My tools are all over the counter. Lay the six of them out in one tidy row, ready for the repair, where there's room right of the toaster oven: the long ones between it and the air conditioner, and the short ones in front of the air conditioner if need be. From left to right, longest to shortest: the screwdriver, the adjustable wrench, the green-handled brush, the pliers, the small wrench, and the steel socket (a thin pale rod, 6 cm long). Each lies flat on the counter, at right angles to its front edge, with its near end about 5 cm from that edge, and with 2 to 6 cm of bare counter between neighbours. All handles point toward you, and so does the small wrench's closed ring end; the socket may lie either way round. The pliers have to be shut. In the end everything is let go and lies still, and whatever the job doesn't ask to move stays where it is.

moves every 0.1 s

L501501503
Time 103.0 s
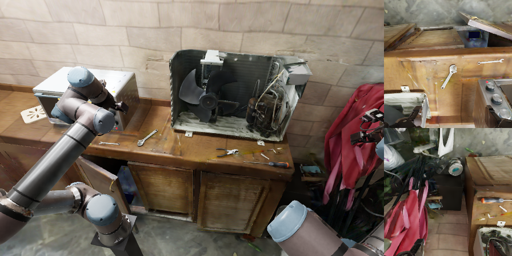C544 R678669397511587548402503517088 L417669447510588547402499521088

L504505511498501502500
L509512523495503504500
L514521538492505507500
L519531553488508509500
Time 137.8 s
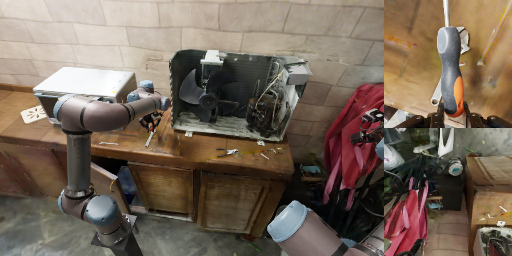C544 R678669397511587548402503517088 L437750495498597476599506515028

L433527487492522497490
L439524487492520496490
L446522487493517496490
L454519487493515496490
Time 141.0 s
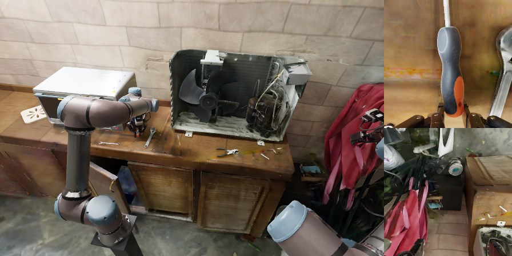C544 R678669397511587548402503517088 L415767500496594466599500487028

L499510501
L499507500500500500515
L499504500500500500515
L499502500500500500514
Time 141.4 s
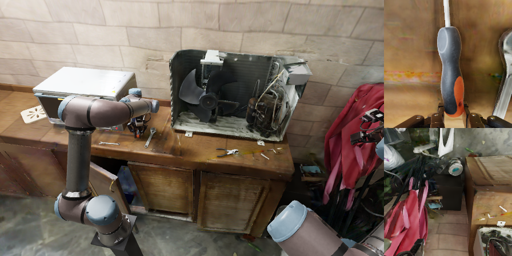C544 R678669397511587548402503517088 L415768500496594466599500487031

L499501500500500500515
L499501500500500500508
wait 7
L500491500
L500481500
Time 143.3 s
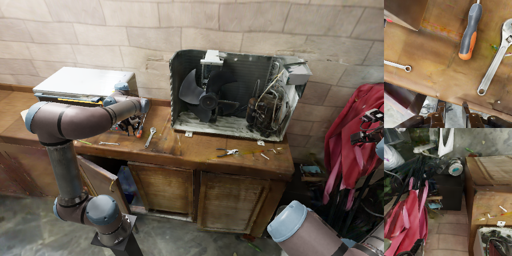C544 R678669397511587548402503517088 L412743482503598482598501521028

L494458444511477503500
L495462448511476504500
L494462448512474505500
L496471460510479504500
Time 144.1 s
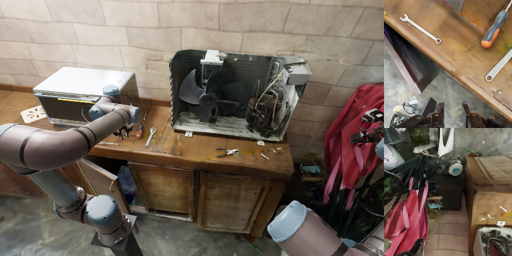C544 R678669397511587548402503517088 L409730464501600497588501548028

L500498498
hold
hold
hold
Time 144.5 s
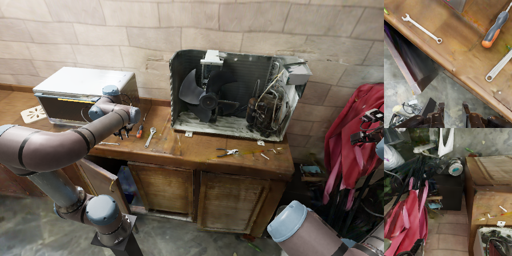C544 R678669397511587548402503517088 L409730464501600497587500549028

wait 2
L501503508501502500500
L504509528503508500500
L507520556506516500500
L510533585510525501500
L511546607512532502500
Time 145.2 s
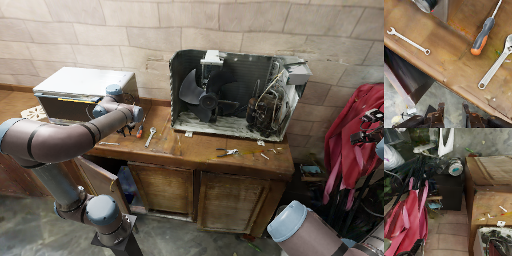C544 R678669397511587548402503517088 L411734475501600501592498538028

L511558619514537503500
L508548594511529503500
L507552590511528504500
L505550578510525504500
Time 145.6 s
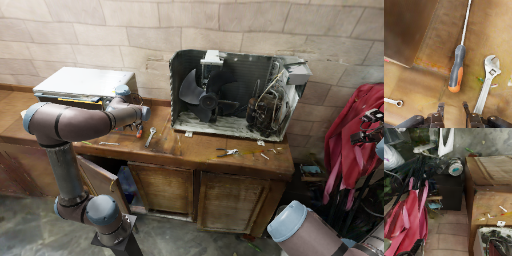C544 R678669397511587548402503517088 L414746500501599511599498512028

L504543564508521504500
L502532545505515503500
L501520527503509502500
L500511514502505501500
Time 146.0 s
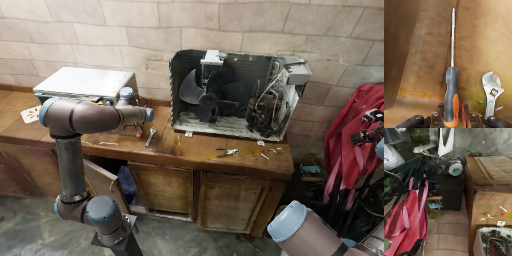C544 R678669397511587548402503517088 L416754511501599517600500498028

L499506507
L499503503
L499502502
hold
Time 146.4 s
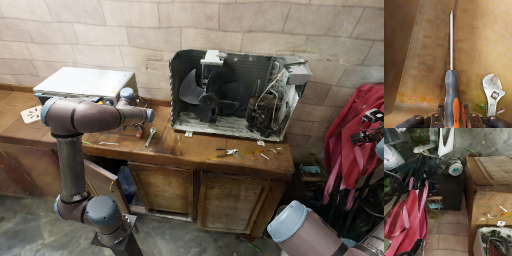C544 R678669397511587548402503517088 L416755513501598518600500496028

hold
hold
hold
hold
L500502505500500500520
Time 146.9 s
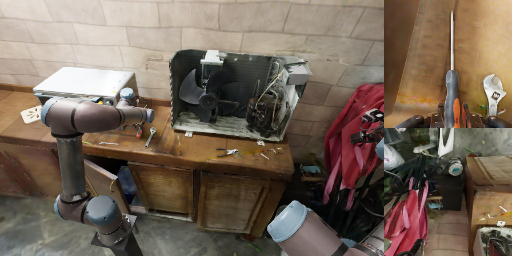C544 R678669397511587548402503517088 L416756513501598518600500496028

L500504510500500500520
L500508514499500500520
L500510517499500500519
L500514515499500500505
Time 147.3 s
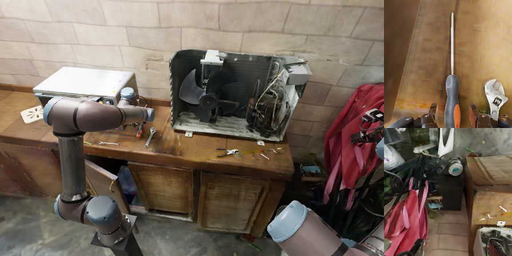C544 R678669397511587548402503517088 L416757516501598517600500496048

L500517513
L500520508
L500521505
L500522503
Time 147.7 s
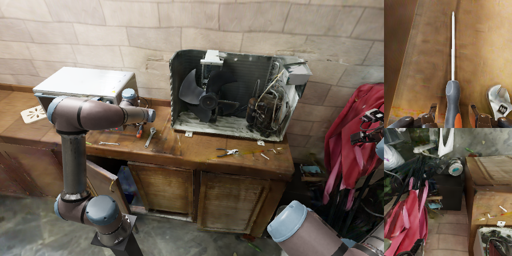C544 R678669397511587548402503517088 L416761519501599517600500496048

L500523501
L500522500
L500520499
L501516499
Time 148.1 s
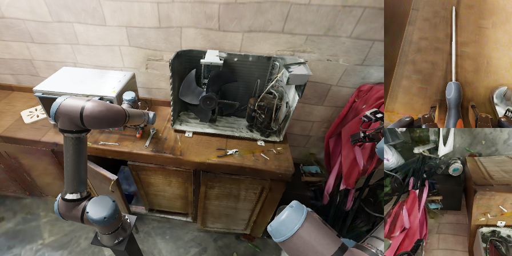C544 R678669397511587548402503517088 L416766519501599517600500496048

L501513499
L501509499
L501506499
L501504499500501500460
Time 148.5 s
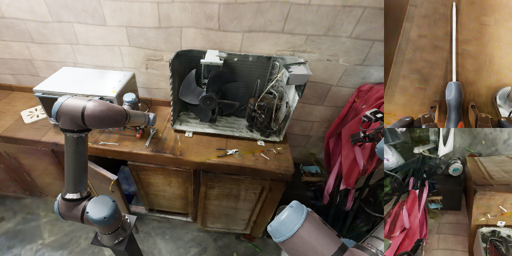C544 R678669397511587548402503517088 L416769519501599517600500496048

L501502499500501500460
L501502499500501500460
hold
L501500499500500500468
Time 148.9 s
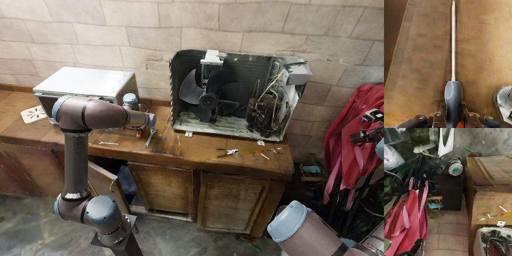C544 R678669397511587548402503517088 L416769519501599517600500496022

L500500500500500500478
L500500499500500500478
L500500499500500500478
hold
hold
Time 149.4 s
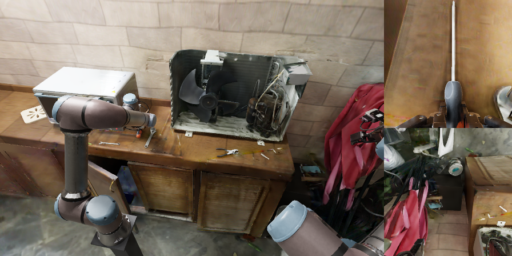C544 R678669397511587548402503517088 L416769519501598518600500495022

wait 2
L500492499
L500485499
L500470499500505500490
L500456501500510500490
L501460502501509500490
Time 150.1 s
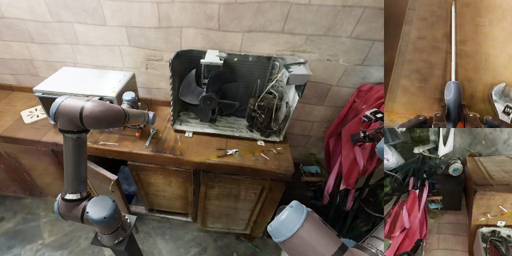C544 R678669397511587548402503517088 L416764518501599517600500492022

L500469502500507500490
L499480501500504500490
L499488501
L499492501
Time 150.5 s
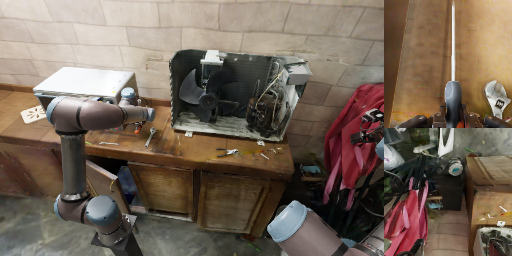C544 R678669397511587548402503517088 L416759519502599516599500487022

L499494501
L499496501
L499497501
hold
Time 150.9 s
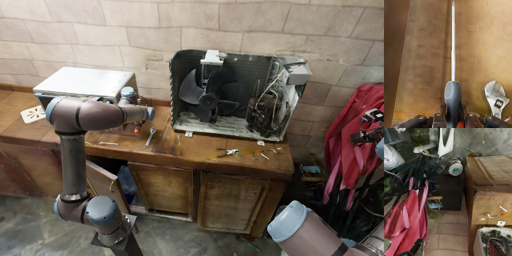C544 R678669397511587548402503517088 L416758519502599517599500487022

hold
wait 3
L500504489
L500509465
L499514440
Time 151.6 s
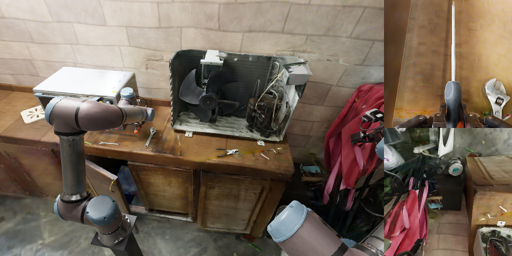C544 R678669397511587548402503517088 L415759516502599517599500487022

L499514434
L499511446
L500507464
L500504479
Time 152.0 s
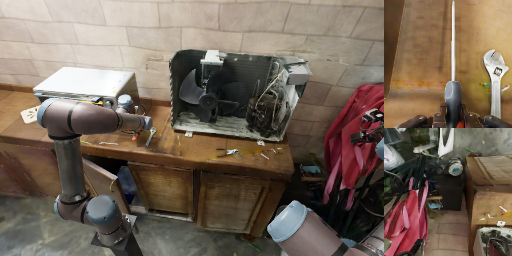C544 R678669397511587548402503517088 L415761503502599517599500487022

L501502490
L501501495
L501501497
hold
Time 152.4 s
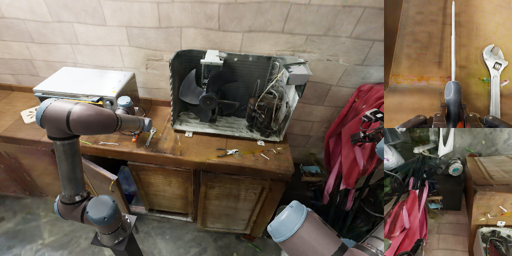C544 R678669397511587548402503517088 L415762501502599517599500487022

hold
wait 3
L499505501
L499511502
L499516502
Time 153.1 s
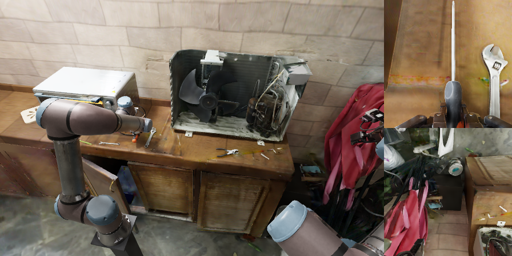C544 R678669397511587548402503517088 L415762501502599517599500487022

L499520501
L499519500
L499517499
L499514499
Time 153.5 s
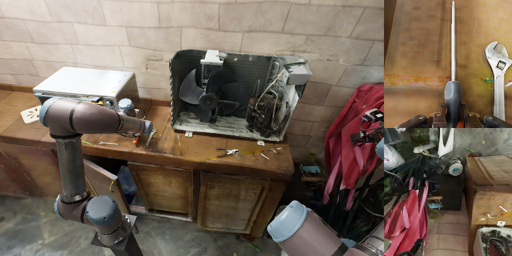C544 R678669397511587548402503517088 L415766501502599517599500487022

L499512499
L499509499500500500514
L499506499500500500514
L499504499500500500514
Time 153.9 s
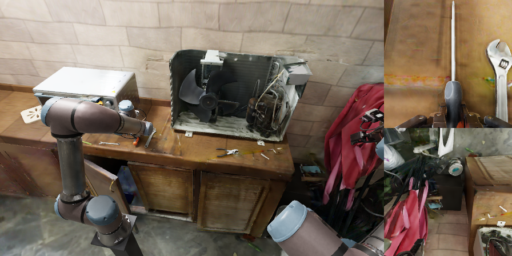C544 R678669397511587548402503517088 L415768501502598517599500487022

L499503499500500500514
L499503499499500500508
L499502500
hold
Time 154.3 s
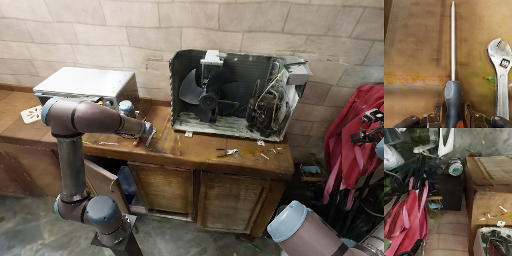C544 R678669397511587548402503517088 L415769501502599517599500487036

hold
hold
hold
hold
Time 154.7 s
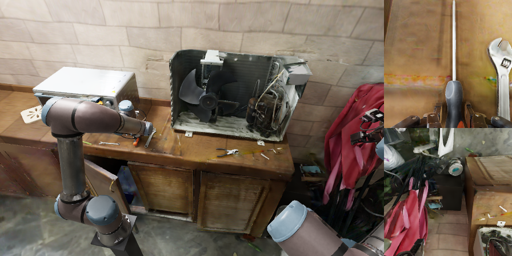C544 R678669397511587548402503517088 L415769501502599516599500487036

hold
L500490500
L500481500
L495462493502492500492
L489445486503484500492
L479437473503476500492
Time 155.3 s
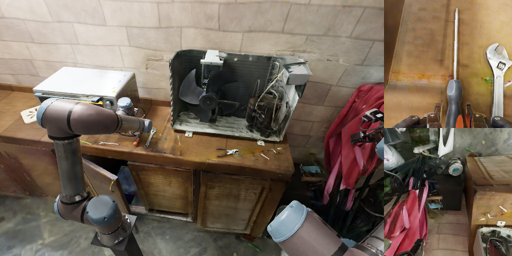C544 R678669397511587548402503517088 L414761500501598517600500492032

L470435461503471500490
L462437451503468501500
L457439445504467501500
L466455456503475501500
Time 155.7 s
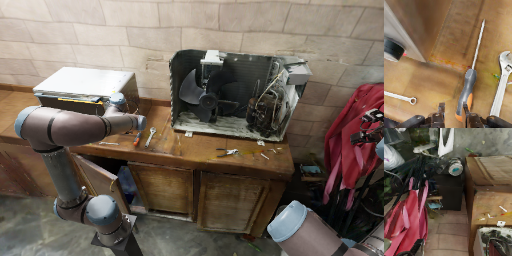C544 R678669397511587548402503517088 L405746490496598519598500517026

L467461458503474501500
L469465460503474501500
L476474469502479501500
L483482478502485501500
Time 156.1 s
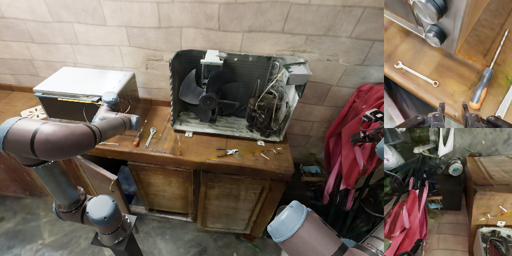C544 R678669397511587548402503517088 L398738481492598520593500537026

L490489487501491501500
L495495493501496500500
L497497497
L499499498
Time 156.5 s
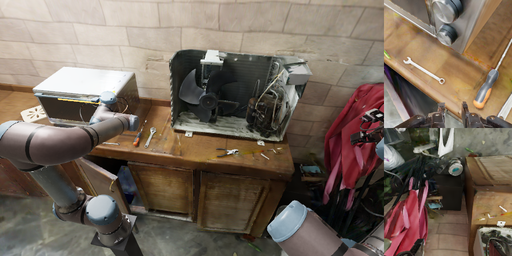C544 R678669397511587548402503517088 L396736479490597521591500542026

hold
hold
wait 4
L487504506500495501500
L450514520501482502500
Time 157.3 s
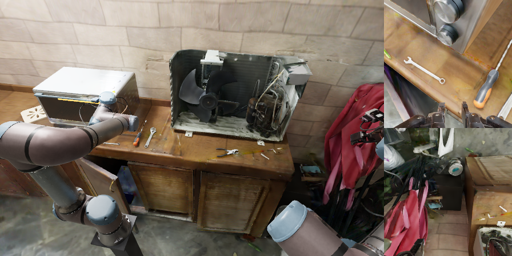C544 R678669397511587548402503517088 L395736479490597521590500543026

L396530533502465503500
L403528530502468503500
L359544529503456503500
L389536519502466503500
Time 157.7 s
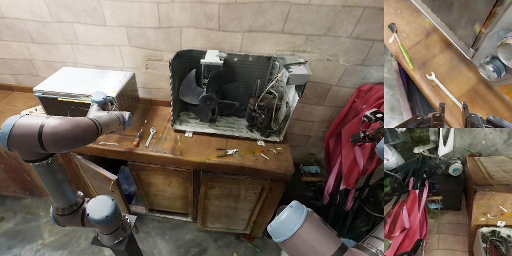C544 R678669397511587548402503517088 L371743487483597519575501566026

L356550510503457504500
L389540504502467503500
L373548494502463503500
L406536492502473502500
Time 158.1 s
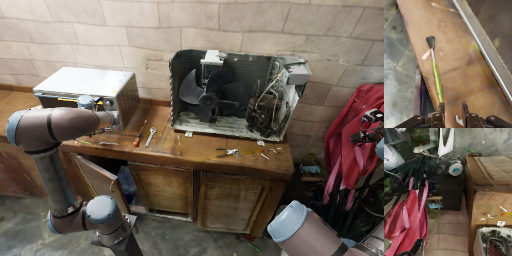C544 R678669397511587548402503517088 L342753490475596514551501586026

L415533489502476502500
L443523491501484502500
L463515494501490501500
L479509496500494501500
